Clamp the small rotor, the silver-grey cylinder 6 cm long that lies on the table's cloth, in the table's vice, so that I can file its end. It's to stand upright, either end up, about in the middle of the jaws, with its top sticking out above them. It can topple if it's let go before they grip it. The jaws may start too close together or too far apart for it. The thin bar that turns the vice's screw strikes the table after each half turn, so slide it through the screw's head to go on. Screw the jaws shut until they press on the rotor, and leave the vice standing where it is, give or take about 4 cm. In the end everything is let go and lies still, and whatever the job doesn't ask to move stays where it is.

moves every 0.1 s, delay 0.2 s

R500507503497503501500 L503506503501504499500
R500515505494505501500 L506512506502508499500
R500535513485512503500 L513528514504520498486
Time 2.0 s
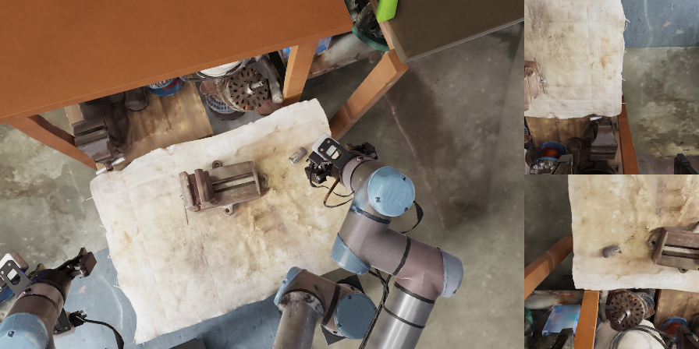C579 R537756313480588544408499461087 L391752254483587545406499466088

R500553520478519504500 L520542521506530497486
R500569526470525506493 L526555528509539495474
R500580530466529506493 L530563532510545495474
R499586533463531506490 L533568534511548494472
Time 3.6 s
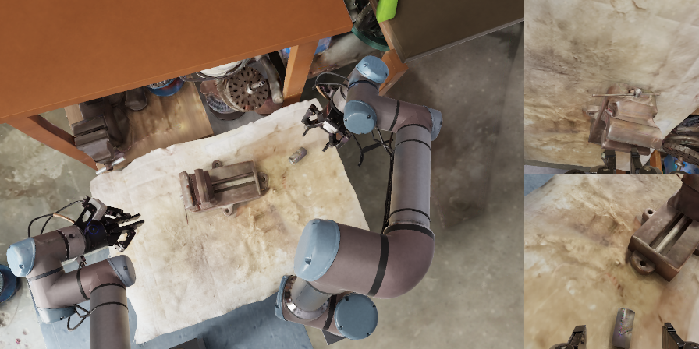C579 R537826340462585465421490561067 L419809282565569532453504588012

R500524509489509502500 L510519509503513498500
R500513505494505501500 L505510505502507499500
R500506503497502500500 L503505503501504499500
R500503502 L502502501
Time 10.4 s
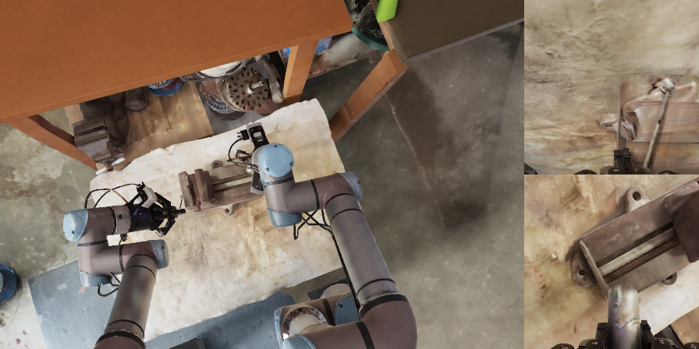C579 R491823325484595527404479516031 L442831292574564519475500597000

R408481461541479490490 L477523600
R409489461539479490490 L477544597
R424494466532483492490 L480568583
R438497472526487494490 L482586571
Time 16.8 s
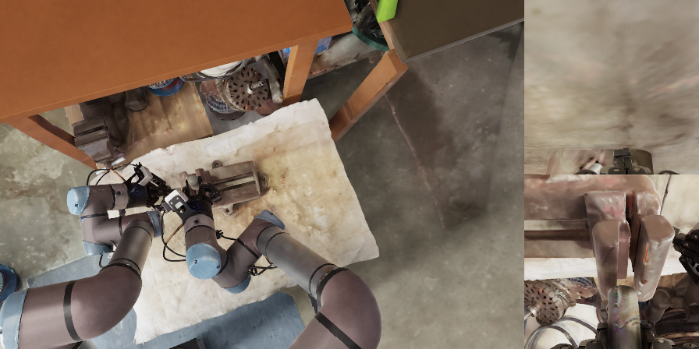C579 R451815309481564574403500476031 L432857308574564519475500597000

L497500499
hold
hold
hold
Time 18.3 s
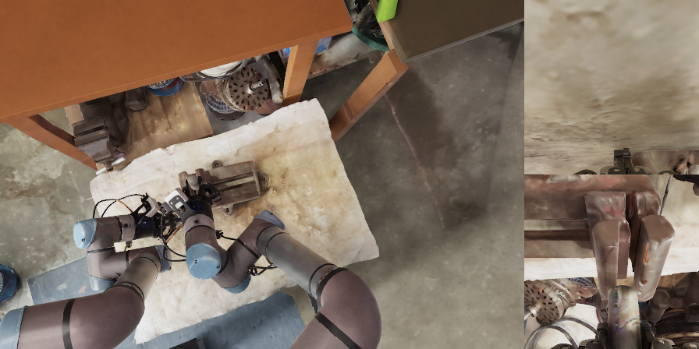C579 R451815309481564574403500476031 L440857283574564519475500597000

L500420520
L492422544
L487426561
L482442577
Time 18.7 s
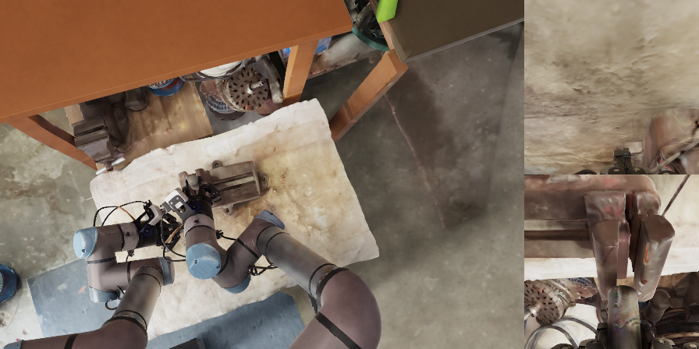C579 R451815309481564574403500476031 L444843280574564519475500597000

L479455588
L477478596
L477498601
L477524599
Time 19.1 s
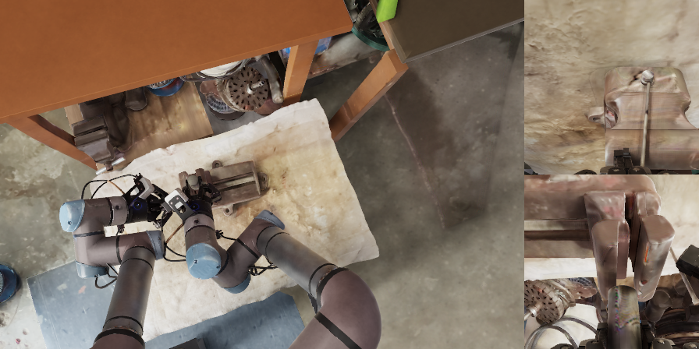C579 R451815309481564574403500476031 L440828297574564519475500597000

L478544596
L480568582
L483586570
L487580549
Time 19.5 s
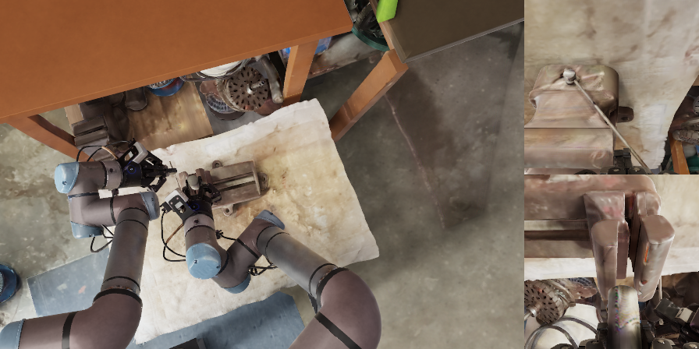C579 R451815309481564574403500476031 L435831321574564519475500597000

L491569533
L494548522
L495530516
L492517529
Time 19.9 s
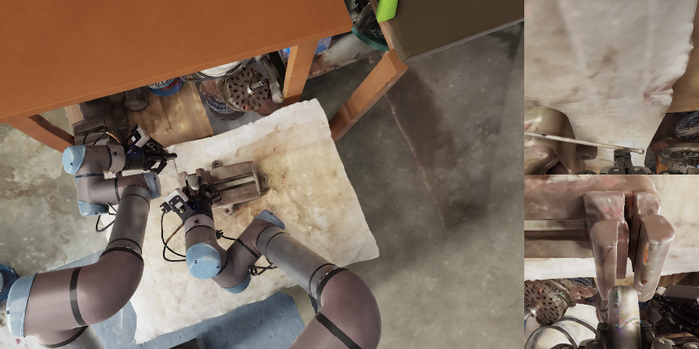C579 R451815309481564574403500476031 L432849335574564519475500597000

L488508544
L490511537
L493515527
L502514490
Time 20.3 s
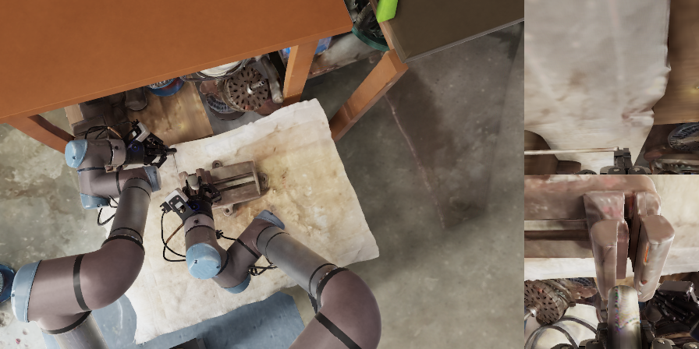C579 R451815309481564574403500476031 L430854342574564519475500597000

L510512458
L515508431
L519503414
L519501408
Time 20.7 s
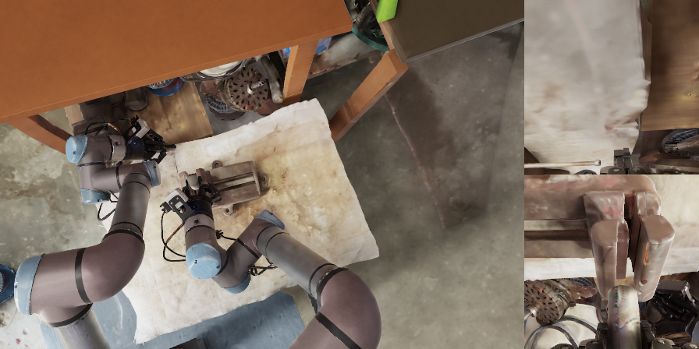C579 R451815309481564574403500476031 L429857342574564519475500597000

L518500407
L516499422
L513499436
L498499455
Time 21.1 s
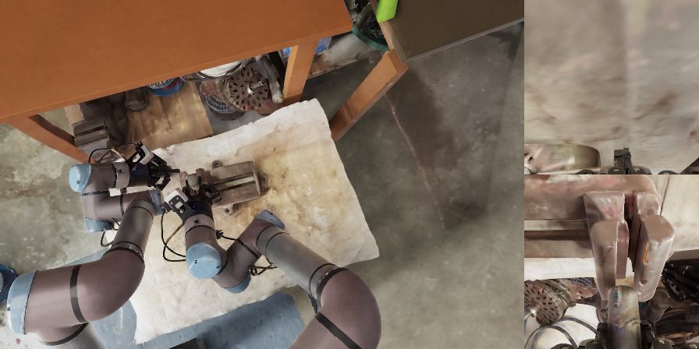C579 R451815309481564574403500476031 L433857322574564519475500597000

L482499468
L486499457
L495500442
L515500427
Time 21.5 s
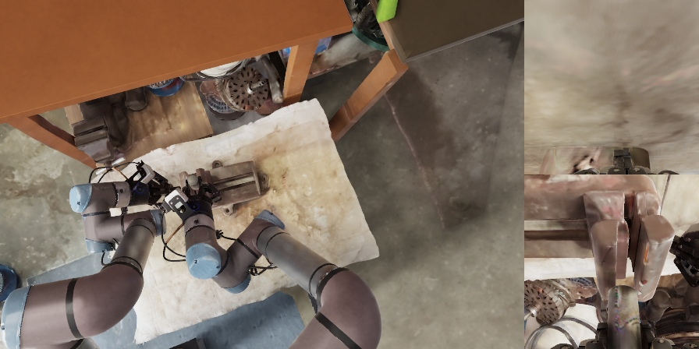C579 R451815309481564574403500476031 L434857309574564519475500597000

L531501417
L541501414
L547501414
L535477440
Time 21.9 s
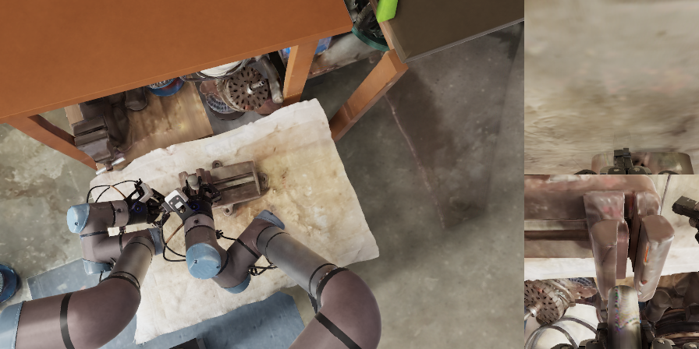C579 R451815309481564574403500476031 L435857294574564519475500597000

L523452465
L509432497
L500420520
L492422544
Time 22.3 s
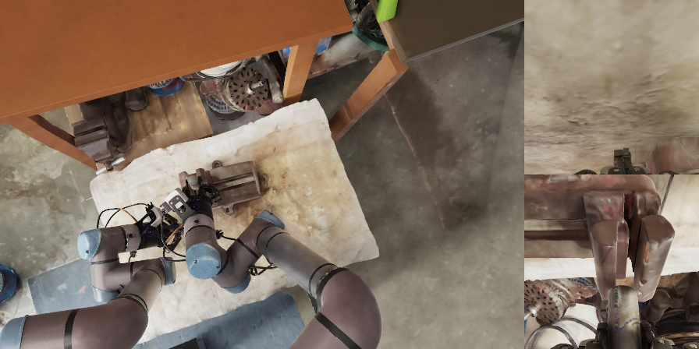C579 R451815309481564574403500476031 L444852278574564519475500597000

L486426561
L482442577
L478455588
L477478596
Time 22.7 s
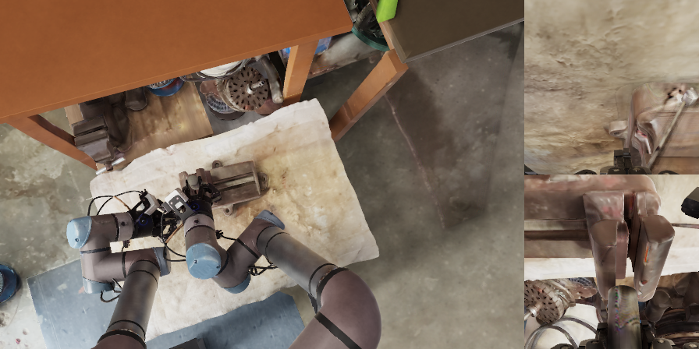C579 R451815309481564574403500476031 L443834287574564519475500597000

L477498601
L477524599
L478545596
L480568582
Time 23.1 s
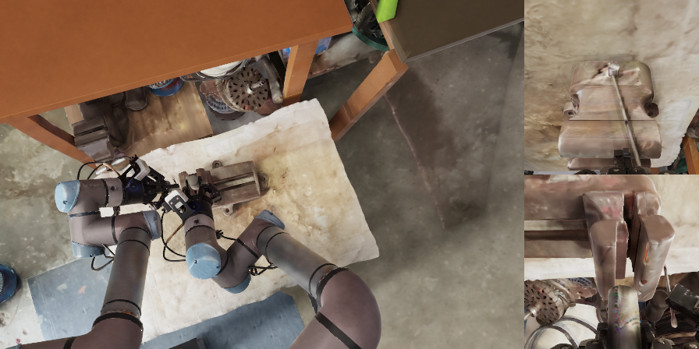C579 R451815309481564574403500476031 L437827310574564519475500597000

L483586570
L487580549
L491568533
L494547522
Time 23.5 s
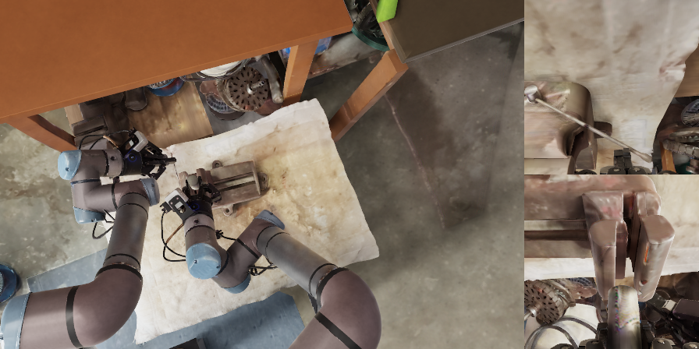C579 R451815309481564574403500476031 L433840331574564519475500597000

L496530516
L492517529
L489509544
L490511537
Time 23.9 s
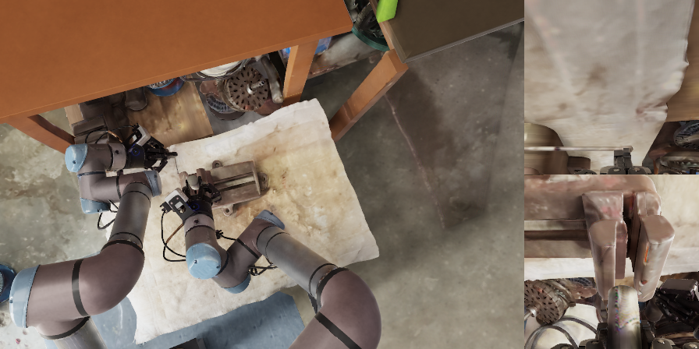C579 R451815309481564574403500476031 L431853337574564519475500597000

L493515527
L502514491
L509512458
L515508431
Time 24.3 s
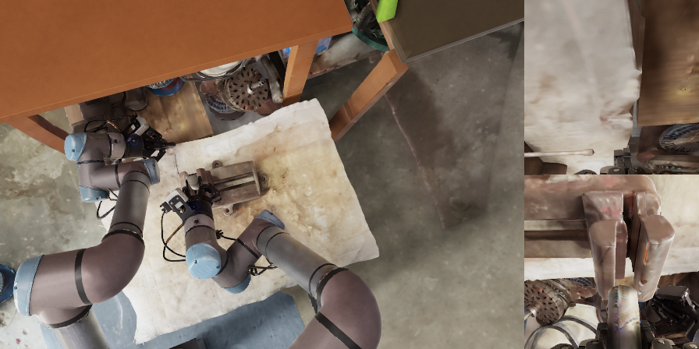C579 R451815309481564574403500476031 L429855346574564519475500597000

L518503414
L519501408
L518500407
L516499421
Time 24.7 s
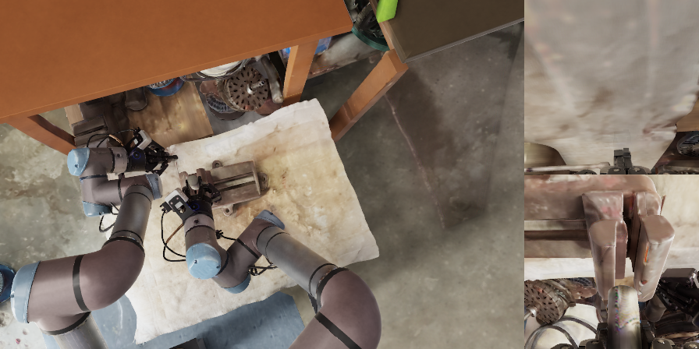C579 R451815309481564574403500476031 L431857333574564519475500597000

L514499436
L498499454
L482499468
L480499480
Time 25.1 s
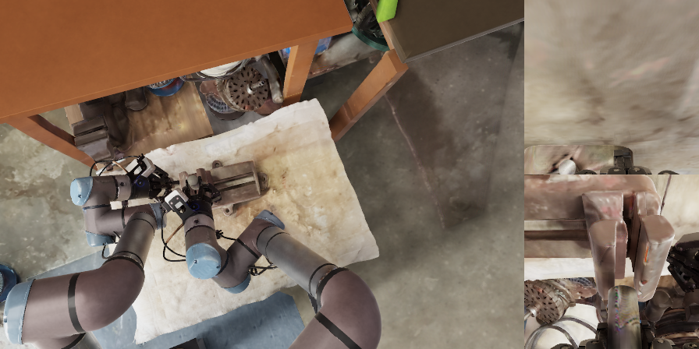C579 R451815309481564574403500476031 L435857313574564519475500597000

L483500488
L490500494
L495500497
L498500498
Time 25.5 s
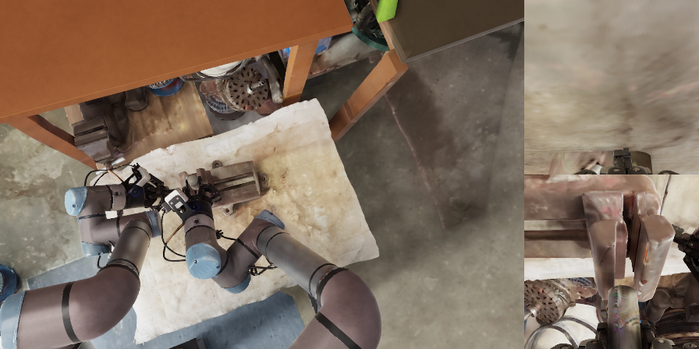C579 R451815309481564574403500476031 L431857308574564519475500597000

hold
hold
hold
hold
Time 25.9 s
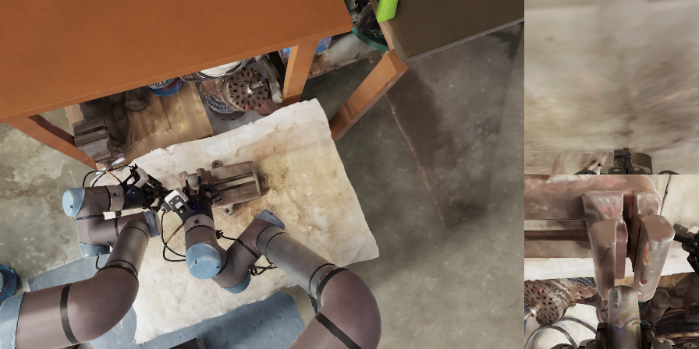C579 R451815309481564574403500476031 L430857307574564519475500597000

L506501476
L512501453
L525501433
L536501421
L544501417
L548501416
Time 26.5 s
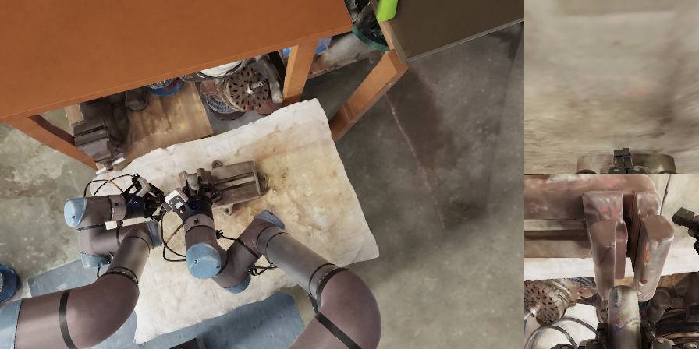C579 R451815309481564574403500476031 L433857298574564519475500597000

L536478441
L523455466
L510435496
L500424518
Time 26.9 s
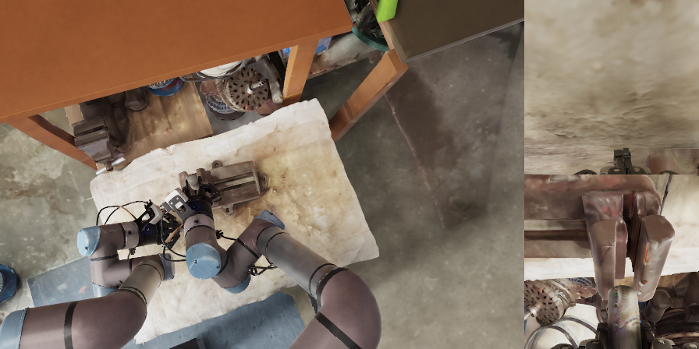C579 R451815309481564574403500476031 L443856279574564519475500597000

L493424539
L488427554
L484439569
L481450580
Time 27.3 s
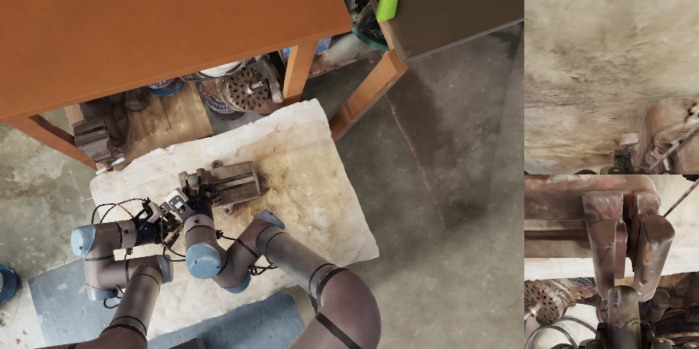C579 R451815309481564574403500476031 L444840282574564519475500597000

L479469589
L478486595
L478509596
L479526595
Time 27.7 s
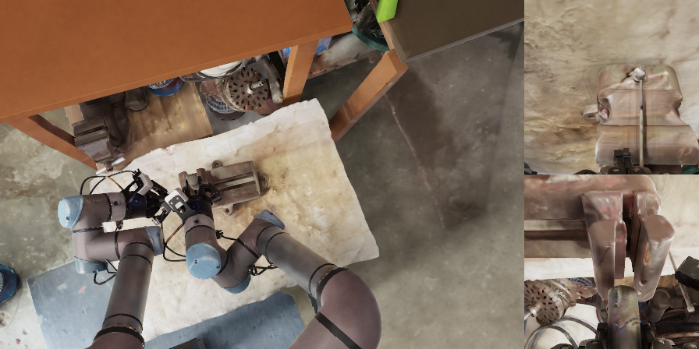C579 R451815309481564574403500476031 L440827300574564519475500597000

L480549587
L481566579
L486561558
L490551540
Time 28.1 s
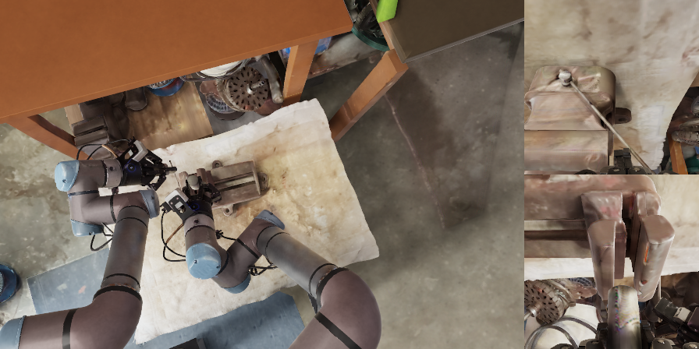C579 R451815309481564574403500476031 L435832322574564519475500597000

L494534524
L497520513
L484508502
L471499493
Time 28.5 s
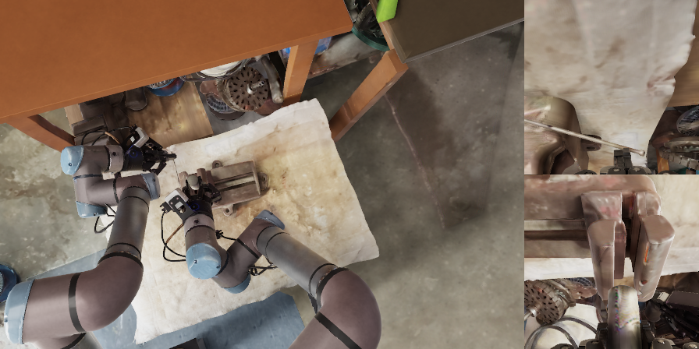C579 R451815309481564574403500476031 L432844334574564519475500597000

L473521487
L480545483
L490543487
L497538490
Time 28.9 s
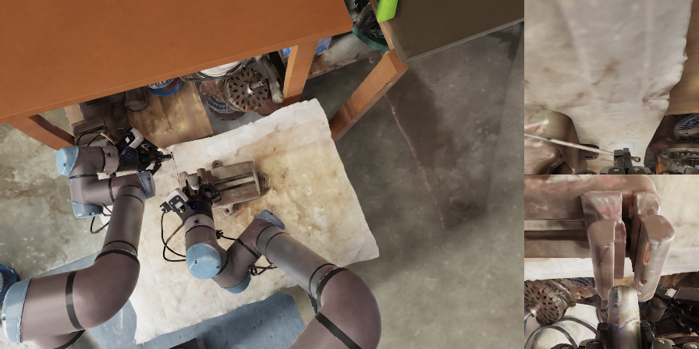C579 R451815309481564574403500476031 L427847333574564519475500597000

L500523494
L501513497
L501507499
L501504500
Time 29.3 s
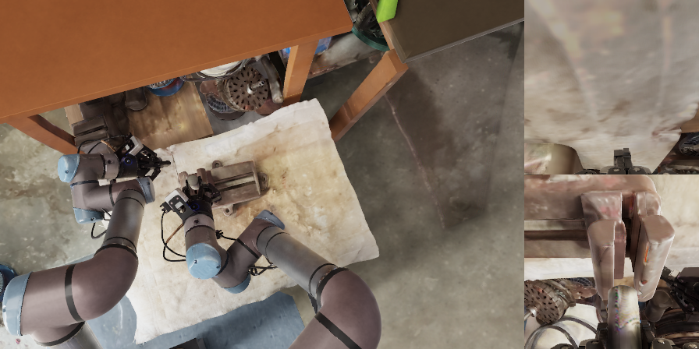C579 R451815309481564574403500476031 L426855330574564519475500597000

L501503500
L501502500
hold
hold
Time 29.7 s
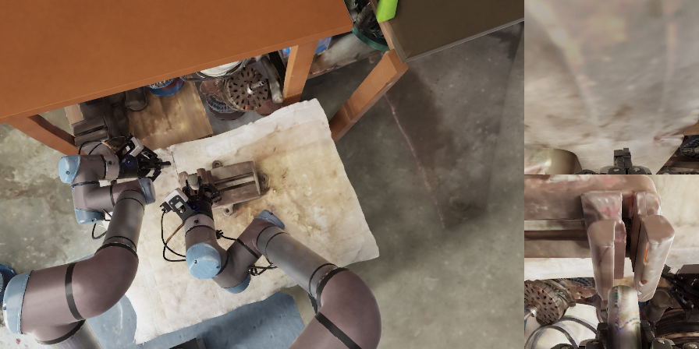C579 R451815309481564574403500476031 L426856330574564519475500597000

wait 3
R499501499
R499501499
R498502499
R498503499
R498503499
R498503499
R498503499
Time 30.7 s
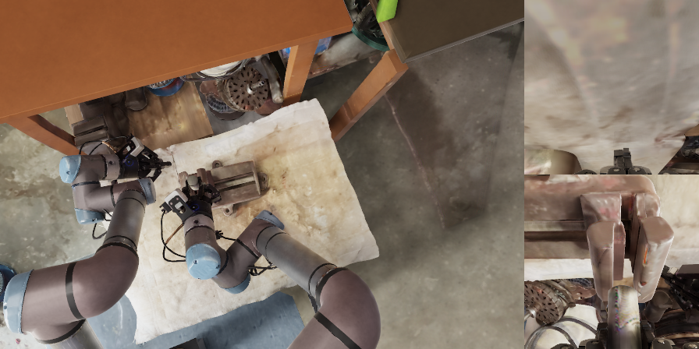C579 R451815308481564574403500476031 L426857330574564519475500597000

R498503499
R498503499500500499490
R498503499
R498503499
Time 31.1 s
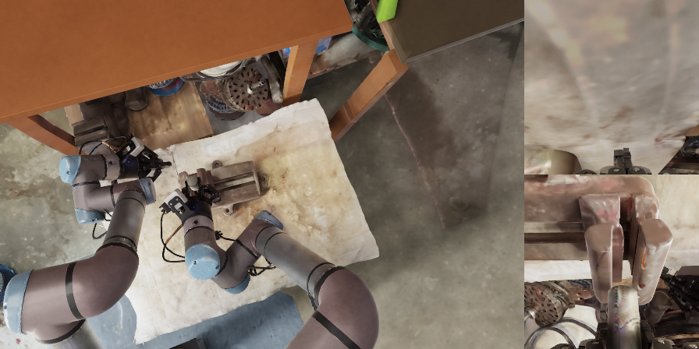C579 R450816308481564574403500476031 L426857330574564519475500597000

R499504499
R499504500
R500504500
R500504500
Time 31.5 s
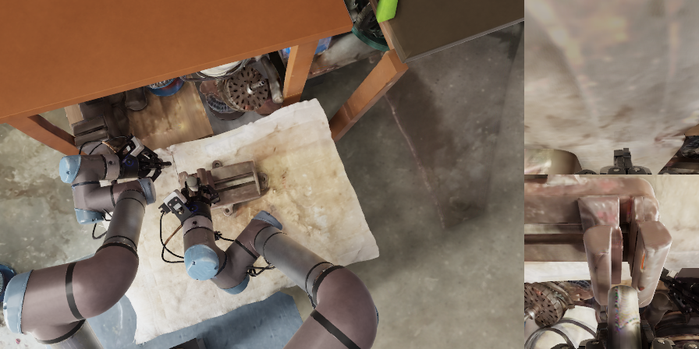C579 R450817308482565574403501476031 L426857330574564519475500597000

R500504500
R500505500
R500505500
R500505500
